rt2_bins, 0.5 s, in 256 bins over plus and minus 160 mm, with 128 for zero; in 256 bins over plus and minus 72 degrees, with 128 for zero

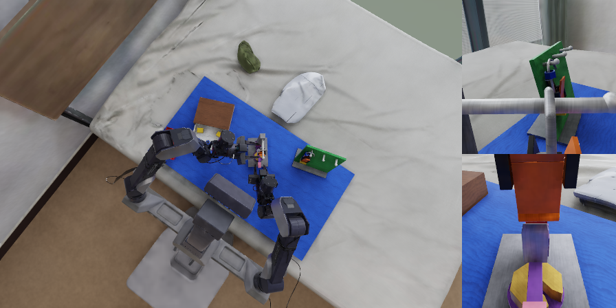R 373 -60 94, 65 45 -61, 56 -83 0, 37. L 408 -8 202, 54 -76 -36, -82 -57 -1, 50. Camera 208 -14 1204, 13 9 -99, 55 -83 -1

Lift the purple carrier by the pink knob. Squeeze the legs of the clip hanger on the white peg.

0 129 128 127 128 128 128 158 134 119 124 128 128 128 120
